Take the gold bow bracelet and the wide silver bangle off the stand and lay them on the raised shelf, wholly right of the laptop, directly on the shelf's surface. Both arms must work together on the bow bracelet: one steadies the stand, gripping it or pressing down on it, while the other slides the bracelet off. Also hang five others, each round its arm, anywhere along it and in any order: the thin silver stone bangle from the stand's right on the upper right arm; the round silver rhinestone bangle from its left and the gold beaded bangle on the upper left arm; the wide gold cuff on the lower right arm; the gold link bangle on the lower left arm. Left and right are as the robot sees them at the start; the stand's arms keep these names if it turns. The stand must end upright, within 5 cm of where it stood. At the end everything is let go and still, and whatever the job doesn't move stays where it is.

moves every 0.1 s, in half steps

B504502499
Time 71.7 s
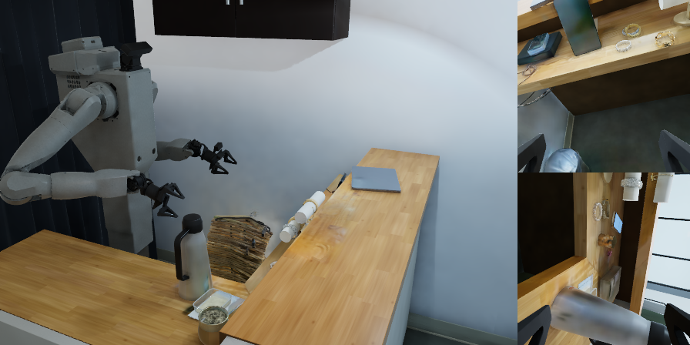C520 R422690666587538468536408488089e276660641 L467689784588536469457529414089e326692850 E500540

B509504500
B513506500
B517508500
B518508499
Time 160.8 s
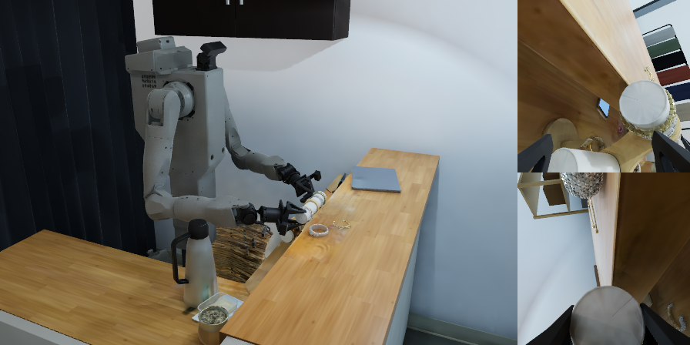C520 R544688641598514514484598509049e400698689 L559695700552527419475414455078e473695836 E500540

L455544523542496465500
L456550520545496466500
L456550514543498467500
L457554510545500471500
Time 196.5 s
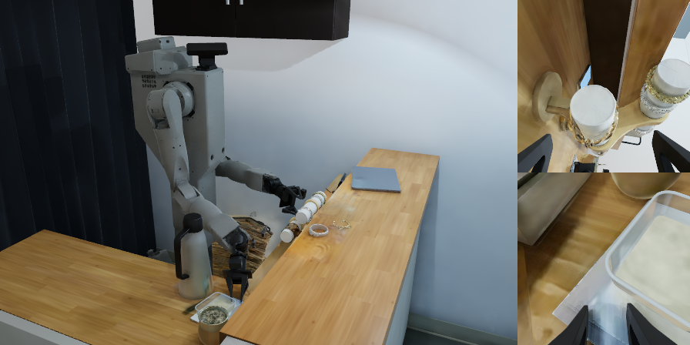C520 R481737577499557418400503504030e425699714 L545706705552515416515401492078e441702829 E440542

R491534519508500503500e485504504
R489536516508500503500
R500500500500500500500
hold
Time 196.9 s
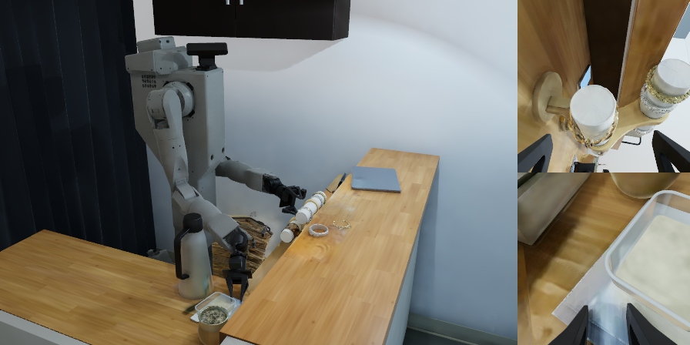C520 R481737577499557418400503504030e424700714 L545706705552515416515401492078e441702829 E440542

R498506502
R497508504
R497508504
R499508506
R499508506
R497508504
R498506502
R498506502
R497506504
R498506502
R498504502
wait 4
R500506500
R500508500
R500510502
R500512500
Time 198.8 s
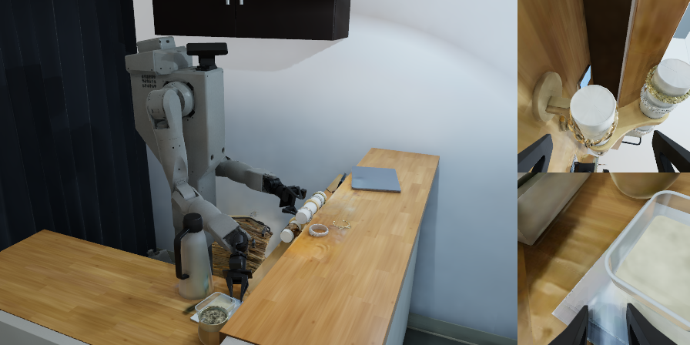C520 R481737577498557418400503504030e424700713 L545706705552515416515401492078e441702829 E440542

R502512500
R499514504
R499516508
R496516511
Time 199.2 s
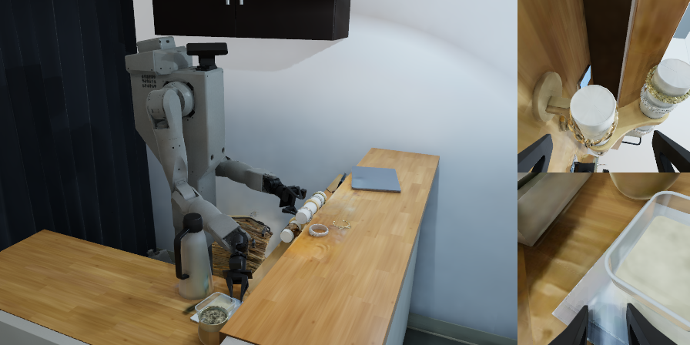C520 R481737577499556417400503504030e424700714 L545706705552515416515401492078e441702829 E440542

R493518515
R491520519
R490522523
R490524525e476506510
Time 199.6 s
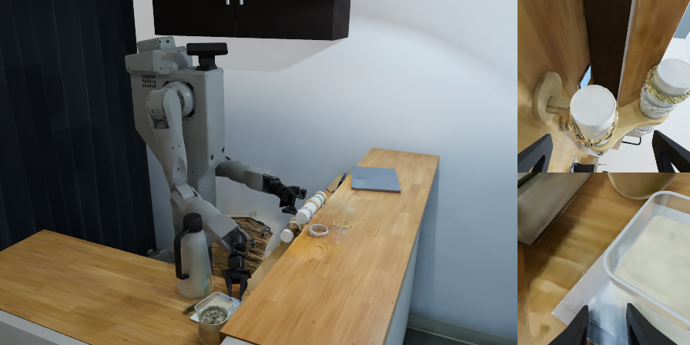C520 R480737578499555417400504504030e423700715 L545706705552515416515401492078e441702829 E440542

R489524527e474506510
R484526524
R489528527
R489530527506500501500
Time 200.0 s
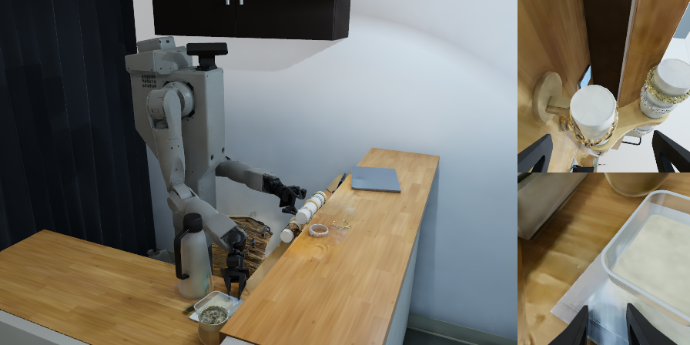C520 R479737580499555416400504504030e419701716 L545706705552515416515401492078e441702829 E440542

R489530529506500501500
R491530527508500503500
R492532525508500503500
R494532523508500503500e485504507
